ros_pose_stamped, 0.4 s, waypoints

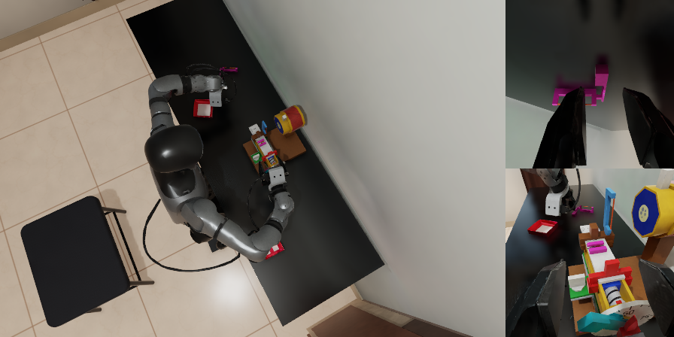R 285 -45 178, 18 96 -21, 98 -18 1, 58. L 276 387 53, 27 44 -85, -87 50 -2, 30. Camera 87 -322 1257, 12 25 -96, 90 -44 0
right_pose: {position: {x: 0.2846, y: -0.0448, z: 0.1783}, orientation: {x: -0.596, y: -0.498, z: -0.485, w: 0.401}}
right_gripper: {position: 0.0584}
left_pose: {position: {x: 0.2756, y: 0.3869, z: 0.0527}, orientation: {x: -0.485, y: 0.831, z: 0.128, w: 0.239}}
left_gripper: {position: 0.0297}

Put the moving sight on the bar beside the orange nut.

right_pose: {position: {x: 0.2848, y: -0.0448, z: 0.1785}, orientation: {x: -0.596, y: -0.498, z: -0.486, w: 0.401}}
right_gripper: {position: 0.0595}
left_pose: {position: {x: 0.2799, y: 0.3969, z: 0.0549}, orientation: {x: -0.477, y: 0.828, z: 0.148, w: 0.255}}
left_gripper: {position: 0.0280}
